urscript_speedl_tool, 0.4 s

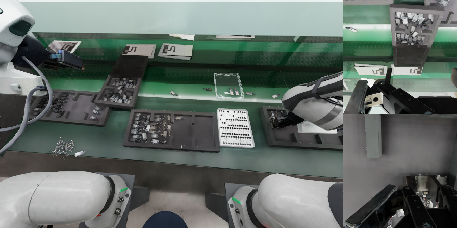R 548 683 285, -3 100 1, -100 -3 1, 30. L -330 303 334, 5 86 51, -100 2 8, 88. Camera 704, -3 88 47, 100 3 0

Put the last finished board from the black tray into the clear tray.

speedl(in_tool([0.000, -0.010, 0.000, 0.00, 0.00, -0.16]), a=5) # right
rq_move(168) # right
speedl(in_tool([0.000, 0.000, 0.000, 0.00, 0.00, 0.00]), a=5) # left
rq_move(0) # left
